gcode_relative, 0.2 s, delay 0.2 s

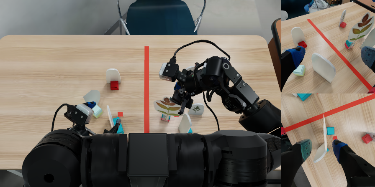R 257 -92 233, 16 40 -90, 93 -36 1, 32. L 208 114 217, 75 -58 -31, -59 -80 7, 92. Camera -105 11 940, 46 0 -89, -1 -100 0

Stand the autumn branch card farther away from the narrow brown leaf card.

T1 G91 G1 X3.5 Y3.9 Z-12.9 A0.0 B-0.3 C2.0 S31.9
